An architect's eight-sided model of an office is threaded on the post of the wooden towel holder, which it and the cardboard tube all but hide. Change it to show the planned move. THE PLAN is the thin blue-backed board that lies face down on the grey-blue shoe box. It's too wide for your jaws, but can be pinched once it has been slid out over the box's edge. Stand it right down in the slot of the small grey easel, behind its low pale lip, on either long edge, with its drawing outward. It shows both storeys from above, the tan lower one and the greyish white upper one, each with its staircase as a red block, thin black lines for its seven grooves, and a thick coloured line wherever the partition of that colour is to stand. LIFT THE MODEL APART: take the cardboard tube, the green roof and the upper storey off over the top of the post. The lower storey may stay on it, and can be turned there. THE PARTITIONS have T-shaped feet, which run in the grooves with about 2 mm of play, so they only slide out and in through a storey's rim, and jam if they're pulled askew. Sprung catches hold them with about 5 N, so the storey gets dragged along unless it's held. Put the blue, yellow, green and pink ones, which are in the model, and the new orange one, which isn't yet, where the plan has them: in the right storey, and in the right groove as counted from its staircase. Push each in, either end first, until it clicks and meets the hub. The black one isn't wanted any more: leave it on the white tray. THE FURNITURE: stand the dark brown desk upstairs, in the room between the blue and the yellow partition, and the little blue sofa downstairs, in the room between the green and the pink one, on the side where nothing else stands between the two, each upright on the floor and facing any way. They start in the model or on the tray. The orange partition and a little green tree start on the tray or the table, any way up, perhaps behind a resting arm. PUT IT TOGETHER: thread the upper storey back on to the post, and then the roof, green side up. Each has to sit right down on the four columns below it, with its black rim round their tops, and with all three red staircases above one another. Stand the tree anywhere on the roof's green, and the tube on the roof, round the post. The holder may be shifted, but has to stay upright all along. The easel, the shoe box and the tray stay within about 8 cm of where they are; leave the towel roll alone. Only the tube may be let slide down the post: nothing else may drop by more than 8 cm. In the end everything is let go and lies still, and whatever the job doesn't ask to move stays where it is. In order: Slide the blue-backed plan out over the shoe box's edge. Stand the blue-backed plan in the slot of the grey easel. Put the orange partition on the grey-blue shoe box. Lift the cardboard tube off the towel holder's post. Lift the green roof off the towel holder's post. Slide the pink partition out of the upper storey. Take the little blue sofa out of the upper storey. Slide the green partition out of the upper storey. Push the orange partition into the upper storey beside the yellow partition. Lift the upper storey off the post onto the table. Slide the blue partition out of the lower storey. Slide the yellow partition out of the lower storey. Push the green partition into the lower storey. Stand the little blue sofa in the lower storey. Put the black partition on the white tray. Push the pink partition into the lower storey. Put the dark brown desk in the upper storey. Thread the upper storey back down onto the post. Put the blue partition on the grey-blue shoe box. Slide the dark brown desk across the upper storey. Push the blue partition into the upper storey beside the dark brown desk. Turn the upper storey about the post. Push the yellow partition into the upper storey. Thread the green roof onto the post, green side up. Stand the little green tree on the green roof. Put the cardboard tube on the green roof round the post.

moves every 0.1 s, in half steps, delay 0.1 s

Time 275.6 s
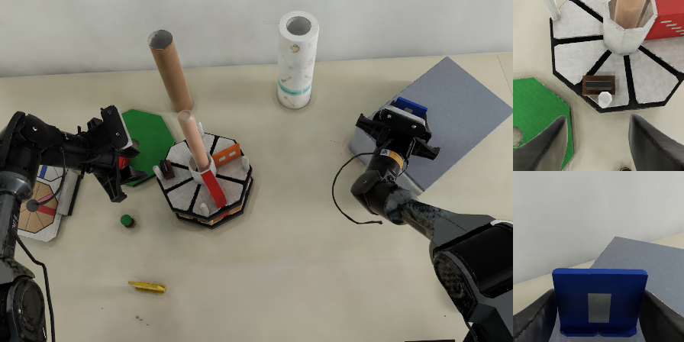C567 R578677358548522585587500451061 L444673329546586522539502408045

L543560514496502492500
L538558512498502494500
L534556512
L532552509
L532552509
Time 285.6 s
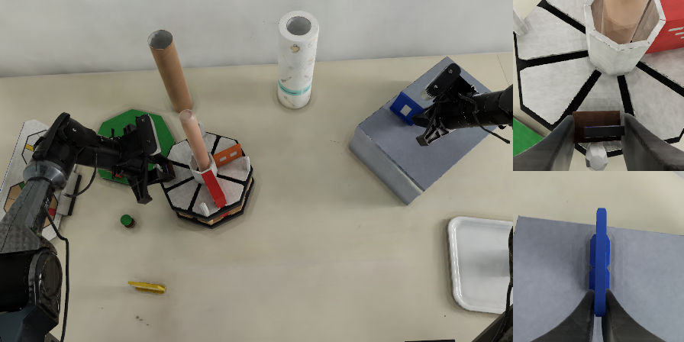C567 R583680357462584539571500570006 L453685330552584514528498404033

R496456500 L482496507502498504467
R496468500 L482494507502498502467
R496480500 L482494507
R496486502 L484494507
R496486502 L486496507
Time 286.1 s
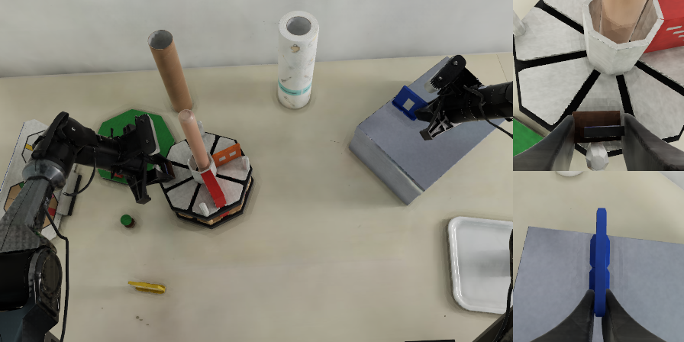C567 R583676357462584538571500570006 L453686330552584513528497404033

R498486502 L490496508
R498488502 L494496508
R498488502 L496496506
R498492502 L498496506
R496496500 L500498504
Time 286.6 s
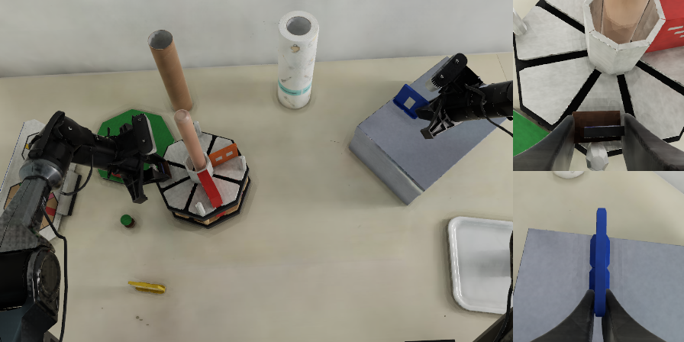C567 R583675357462584539572500570006 L451685331551585513528498404033

L500498504
L502498502
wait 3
R504510498 L504496502502496500490
R504516496498500496495 L504494504502492500490
R508530490494500494495 L508494510500480500490
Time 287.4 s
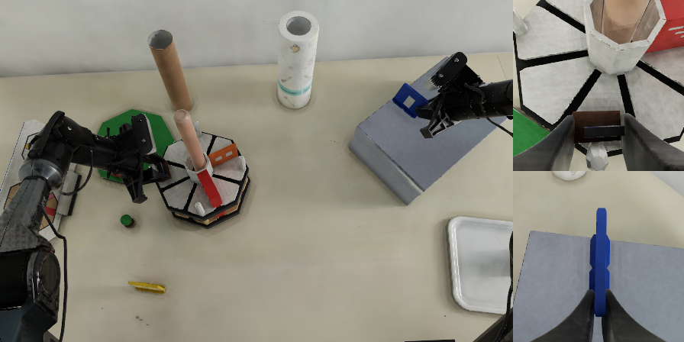C567 R582675357462584539571500570006 L451685331551585514529499404033

R511542488492500492495 L513494513500470498490
R510544492494500492495 L518498511500470498490
R510542496496502494495 L518500509500474498490
R506534500 L516504505500484496490
R504528500 L516506499498492496490
